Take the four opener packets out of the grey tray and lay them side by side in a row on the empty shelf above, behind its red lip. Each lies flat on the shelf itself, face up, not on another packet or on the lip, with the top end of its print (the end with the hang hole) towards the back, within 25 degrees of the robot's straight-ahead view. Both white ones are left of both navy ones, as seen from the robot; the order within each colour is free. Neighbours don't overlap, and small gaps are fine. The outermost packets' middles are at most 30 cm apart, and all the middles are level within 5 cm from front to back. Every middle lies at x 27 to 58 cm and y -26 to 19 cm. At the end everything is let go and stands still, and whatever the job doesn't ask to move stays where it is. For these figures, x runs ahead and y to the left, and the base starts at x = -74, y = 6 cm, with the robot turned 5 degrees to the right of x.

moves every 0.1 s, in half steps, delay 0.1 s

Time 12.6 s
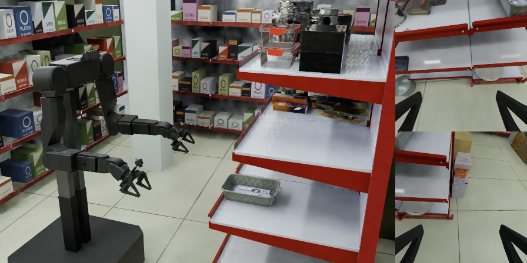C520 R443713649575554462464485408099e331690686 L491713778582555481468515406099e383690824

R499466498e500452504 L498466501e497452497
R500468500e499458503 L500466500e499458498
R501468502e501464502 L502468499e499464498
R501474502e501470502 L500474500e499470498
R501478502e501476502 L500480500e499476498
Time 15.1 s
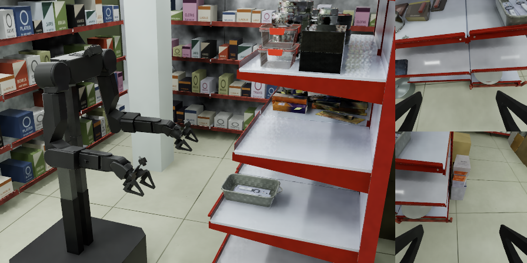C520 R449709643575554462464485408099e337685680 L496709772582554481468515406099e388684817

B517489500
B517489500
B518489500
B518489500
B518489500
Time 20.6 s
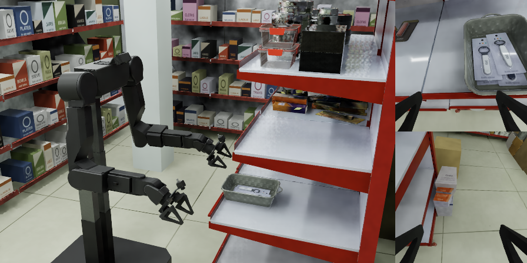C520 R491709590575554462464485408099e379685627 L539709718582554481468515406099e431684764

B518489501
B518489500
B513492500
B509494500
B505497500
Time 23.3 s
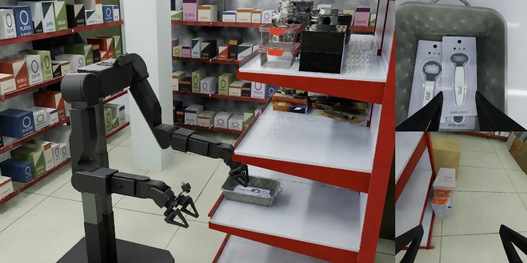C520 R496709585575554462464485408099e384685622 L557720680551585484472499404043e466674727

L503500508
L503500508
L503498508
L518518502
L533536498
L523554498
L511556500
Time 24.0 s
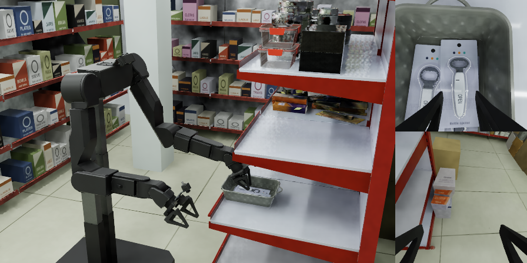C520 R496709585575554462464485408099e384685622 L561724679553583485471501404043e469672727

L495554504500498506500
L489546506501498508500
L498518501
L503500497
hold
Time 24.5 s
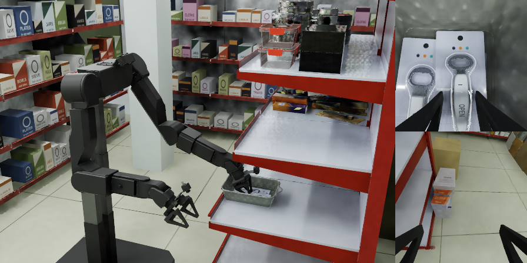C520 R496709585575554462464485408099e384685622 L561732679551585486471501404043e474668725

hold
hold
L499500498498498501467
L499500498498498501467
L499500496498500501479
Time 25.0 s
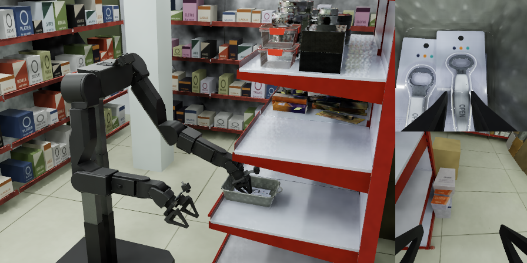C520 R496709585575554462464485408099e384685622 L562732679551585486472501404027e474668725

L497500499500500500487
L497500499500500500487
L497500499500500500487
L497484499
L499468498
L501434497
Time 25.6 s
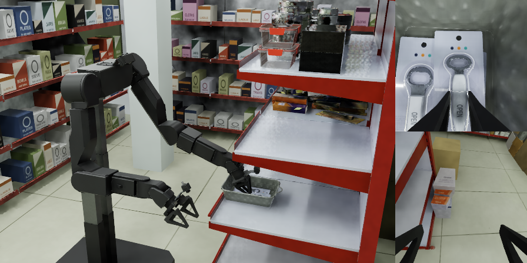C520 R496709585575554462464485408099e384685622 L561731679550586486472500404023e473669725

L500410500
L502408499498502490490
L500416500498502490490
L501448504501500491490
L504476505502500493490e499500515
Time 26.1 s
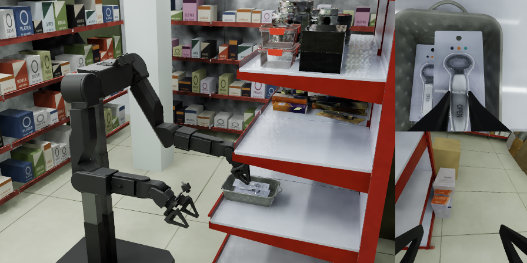C520 R496709585575554462464485408099e384685622 L559716679549586484472498404023e469672727

L502492506e505498513
L503496508
L503494509
L502494506
L502494506
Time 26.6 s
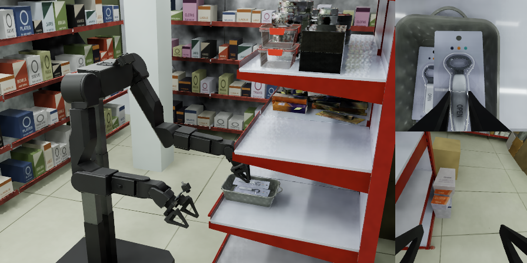C520 R496709585575554462464485408099e384685622 L559715679550585484472499404023e469672728

L502496506
hold
hold
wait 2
L478478515498502488490
L455458529494506479490
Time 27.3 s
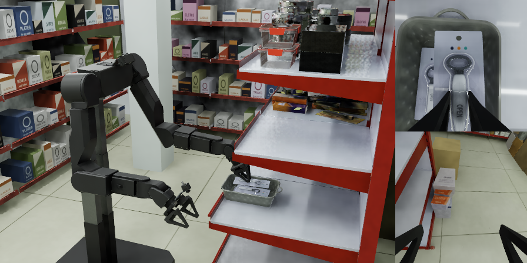C520 R496709585575554462464485408099e384685622 L559714680552584485472500404023e467674730

L427434546488508468490
L418412556485510461490
L418386556481510456490
L420378555481510456490
L436364551481510460490
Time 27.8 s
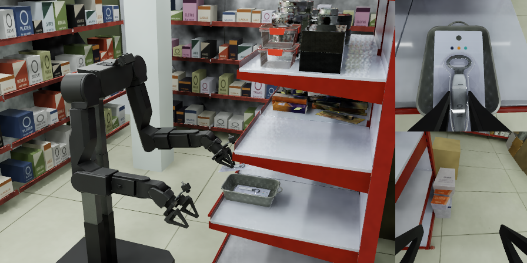C520 R496709585575554462464485408099e384685622 L540699692571565473465500407023e444684747

L452358554483508466490
L480346550487506471490
L496340542488506474490
L525340533491504482490
L545340530493502488490
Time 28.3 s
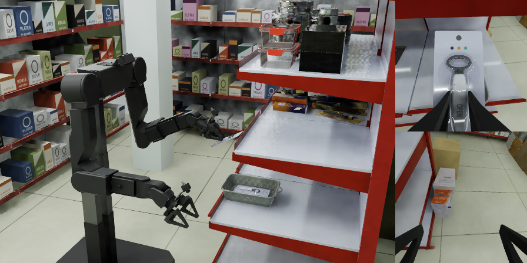C520 R496709585575554462464485408099e384685622 L531669704580547462457499409023e437683761

L580348521498498494490
L598370517501498504490
L619390509502498512490
L631414513507494519490e653400492
L639448502509492529490e643386490
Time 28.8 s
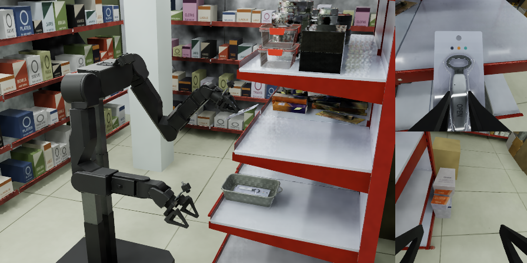C520 R496709585575554462464485408099e384685622 L550637708578550463458499409023e469670759

L645474493516492537490
L643510483514492544490
L640530480513492546490
L606572482512492545490
L579604477512494543490e547424461
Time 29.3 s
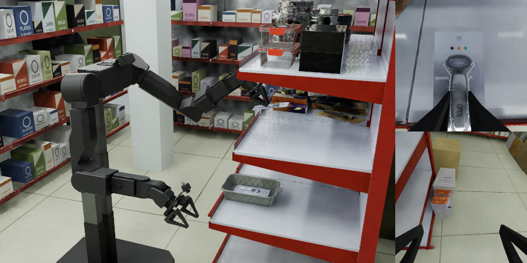C520 R496709585575554462464485408099e384685622 L583633708563574477465500406023e496644753

L537604478507498531490e522464479
L507588489503500520490
L496550489498502507490
L494528485498502505490
L496512484
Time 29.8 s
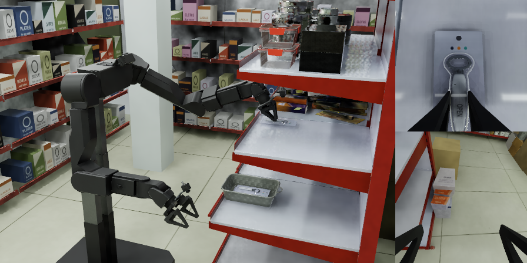C520 R496709585575554462464485408099e384685622 L591650707551584483468500405023e501637750

L497504482
L497502482
L497502482
L498502484
L499500492
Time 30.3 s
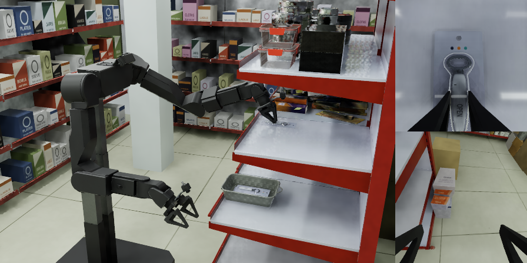C520 R496709585575554462464485408099e384685622 L590652706550585482467499406023e500637749

hold
hold
hold
L499500498498502501514
L499500498498502501511
L501498502500500500509
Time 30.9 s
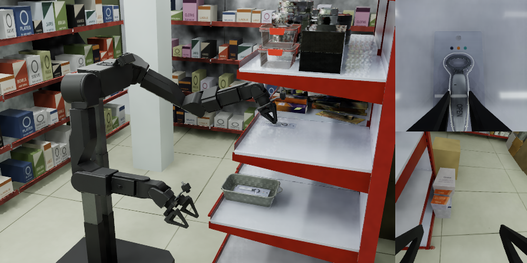C520 R496709585575554462464485408099e384685622 L590652705549585481466498406029e500637749

L501496502
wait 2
L488464507497500492500
L476432509494500485500
L433422514490504467507
L393438529487506458507
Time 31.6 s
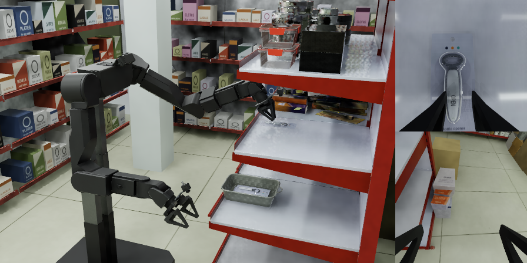C520 R496709585575554462464485408099e384685622 L586645703554582478465498406034e497641751

L361466534485510454500e398602600
L350468528484512451500e388590601
L361496522490512457500
L371538508491510471500
L419596496500504496500
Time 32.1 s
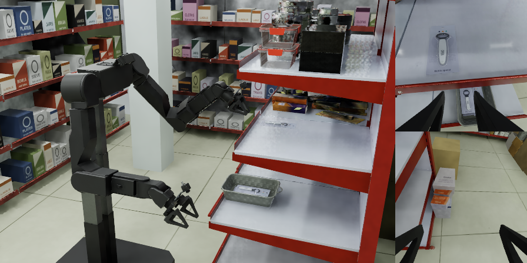C520 R496709584575554462464485408099e384685622 L556643708575556464457499410039e475663768

L460626489508498510500
L486634480508496516500
L487652477508498521500
L485666482511498524500
L488664485513496523500
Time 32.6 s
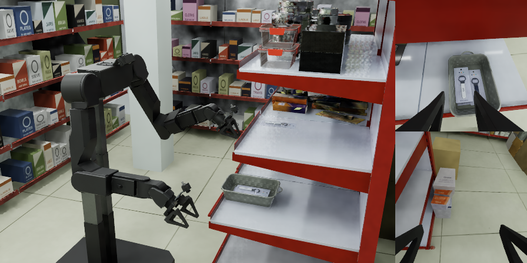C520 R496709585575554462464485408099e384685622 L548674705571562467459499409039e460673768

L502656478512496526500
L512656474512496527500
L535642474515494529500
L557620470512494527500
L559586474510496522500
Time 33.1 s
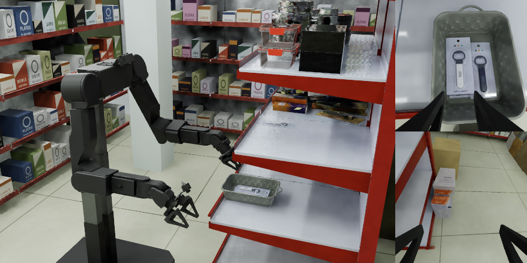C520 R496709585575554462464485408099e384685622 L551710699557578476463499407039e461675759

L543572484510496520500
L520544497506498511500
L503520501505498507500
hold
L499496498
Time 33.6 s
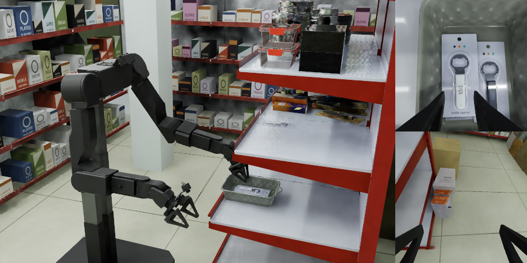C520 R496709585575554462464485408099e384685622 L559722696549585481465500406039e472671748

L499496496
L501496497
L501496497
hold
L516514492499498498500
L534530488
L526544490
L513548500501496504500
L498546507502496506500
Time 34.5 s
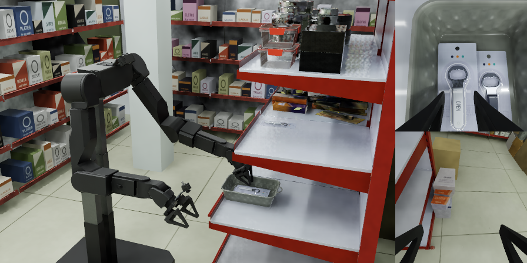C520 R496709585575554462464485408099e384685622 L564726693552583481466500406039e476668744

L493538505502498506500
L500514500
L506498498
L506492498
L504494499
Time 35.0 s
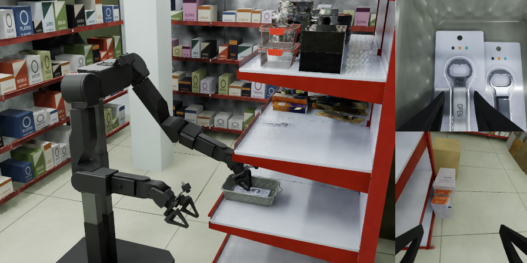C520 R496709585575554462464485408099e384685622 L563733694550585483467500406039e476668742

L504494499
L504494499
L504494499
L504496499
hold
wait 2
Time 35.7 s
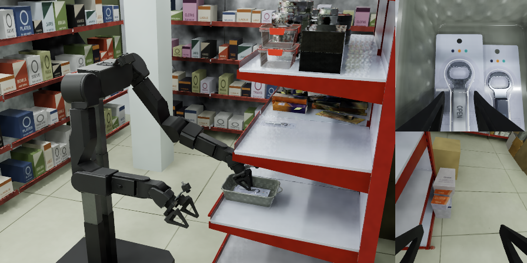C520 R496709585575554462464485408099e384685622 L564732694551584482467500406039e477667742

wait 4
L500502500
L500504500
hold
hold
hold
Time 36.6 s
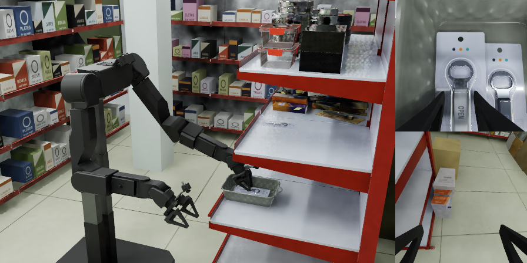C520 R496709585575554462464485408099e384685622 L563733694550585483467500406039e477667742

hold
hold
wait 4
L500498500500500500471
L500498500500500500471
L500498500500500500483
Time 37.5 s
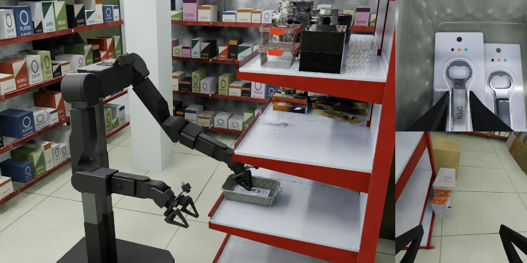C520 R496709585575554462464485408099e384685622 L563733694550585482467500406025e477667742

L500498500500500500489
L500498500500500500489
L500498500500500500489
L500482500
L500466500
L499436503
L496416508
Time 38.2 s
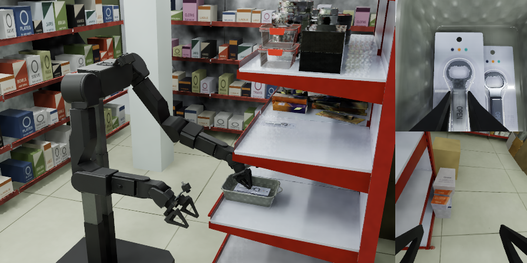C520 R496709585575554462464485408099e384685622 L563729692549586482466499406022e477667742

L498420518500500494490
L499428522500500494490
L500458517
L501484515
L499502520
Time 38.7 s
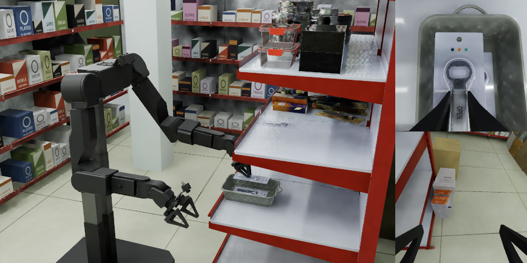C520 R496709585575554462464485408099e384685622 L561714691549585480465498406022e474669746

L499502522
L501502521
L502498516
L502498510
L501498504
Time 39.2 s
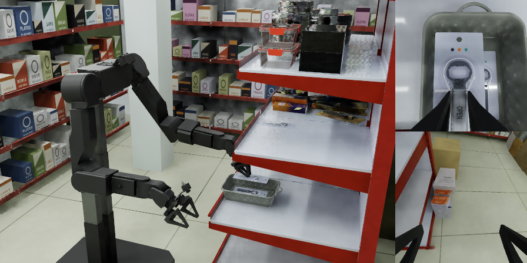C520 R496709585575554462464485408099e384685622 L561715693549585481465499406022e473670748

hold
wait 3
L476476511496502489490
L451452518492504477490
L420426525487508464490
L408400521481512456490
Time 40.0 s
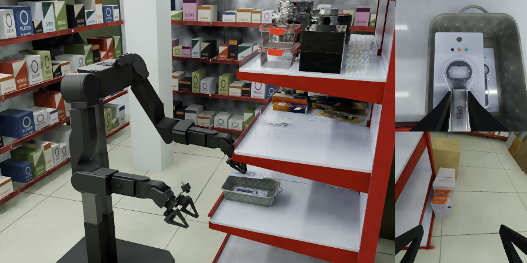C520 R496709585575554462464485408099e384685622 L555711697557579478464500407022e465673754

L406372518480512452490
L411360518479512455490
L431344509479512461490
L447338507484510468490
L477328496486508473490
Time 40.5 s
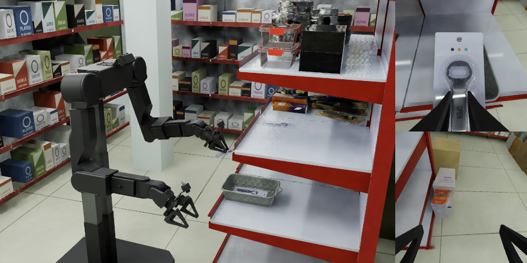C520 R496709585575554462464485408099e384685622 L534684703577552464457501410022e444678772

L494326489487506481490
L534332477492502490490e595482458
L562332466496500495490e632468436
L592354455500496504490
L606382446503496514490
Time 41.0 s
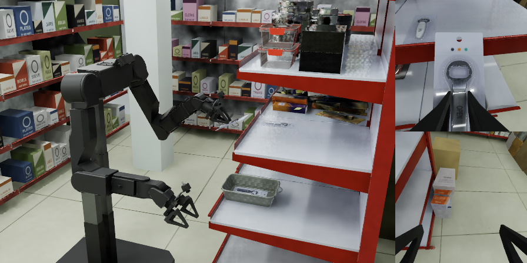C520 R496709585575554462464485408099e384685622 L539646702580547462456501410022e461672767

L626428438510494526490
L635456437513492536490
L638496436516490543490
L639522438516490548490e600372418
L609572449515492546490e567398434
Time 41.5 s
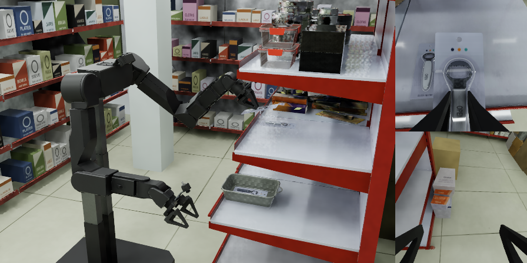C520 R496709585575554462464485408099e384685622 L569631690568568473463500407022e493649748

L588602461516492543490
L542606474512496532490
L505594479506500521490
L492556484501504508490
L492530479500504504490
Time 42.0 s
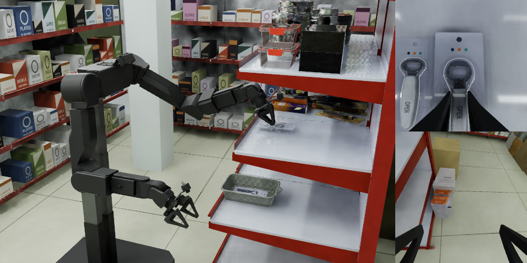C520 R496709585575554462464485408099e384685622 L584649686552584483468501405022e501637739

L492512479
L494504477
L494504477
L492504478
L492502478
L492502478e503492497
L494502483
